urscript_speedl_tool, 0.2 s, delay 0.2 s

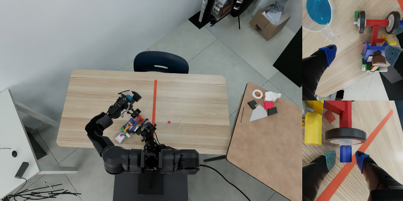R -33 1291 295, -9 58 81, 55 -65 53, 31. L -136 1159 370, 7 99 11, 71 3 -70, 78. Camera 1324, -1 94 35, 100 1 0

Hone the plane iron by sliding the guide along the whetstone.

speedl(in_tool([0.005, 0.006, -0.103, -0.01, 0.02, 0.01]), a=5) # right
rq_move(165) # right
speedl(in_tool([0.000, 0.000, 0.000, 0.00, 0.00, 0.00]), a=5) # left
rq_move(37) # left
